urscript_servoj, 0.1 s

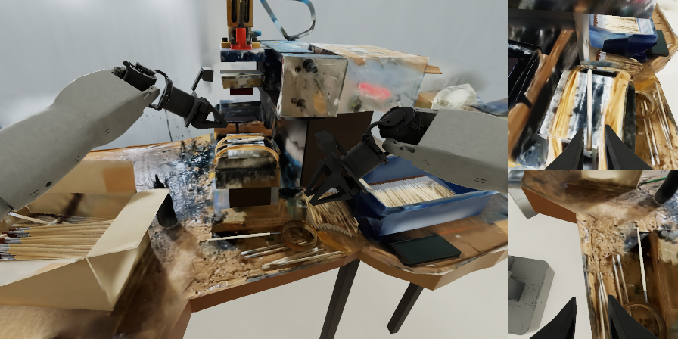R joints -91 -54 89 99 -55 -25 63, 569 -69 235, -12 74 -66, 99 16 0, 26. L joints 82 44 -66 -72 50 34 61, 764 137 320, 25 -81 -53, -96 -29 1, 17. Torso joints -367. Base. Camera 149 58 558, 85 -1 -52, 0 -100 1
servoj([-1.5969, -0.9343, 1.5466, 1.7220, -0.9517, -0.4276, 1.1013]) # right
rq_move(182) # right
servoj([1.4287, 0.7702, -1.1547, -1.2481, 0.8651, 0.5983, 1.0612]) # left
rq_move(207) # left
set_torso([-0.367])
set_base([0.000, 0.000, 0.0000])

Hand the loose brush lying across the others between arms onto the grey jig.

rq_move(184) # right
servoj([1.4505, 0.7928, -1.1446, -1.2503, 0.8657, 0.6037, 1.0701]) # left
rq_move(204) # left
